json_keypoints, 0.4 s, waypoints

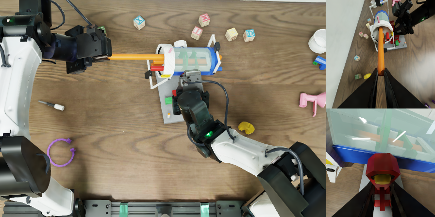R 367 -59 100, 86 13 -49, 16 -99 2, 27. L 386 161 234, 24 -68 -70, -96 -9 -25, 15. Camera 40 33 856, 32 -3 -95, 0 -100 4
{"right": {"points": [264.0, -74.7, 159.4, 363.6, -36.2, 99.9, 370.9, -82.2, 100.7]}, "left": {"points": [356.9, 242.4, 317.4, 369.2, 159.7, 229.6, 402.8, 162.8, 238.3]}}

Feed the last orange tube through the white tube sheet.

{"right": {"points": [264.1, -74.8, 159.4, 365.9, -49.6, 100.1, 369.0, -69.4, 100.5]}, "left": {"points": [357.8, 231.8, 316.6, 378.1, 150.2, 230.5, 397.4, 151.9, 235.7]}}
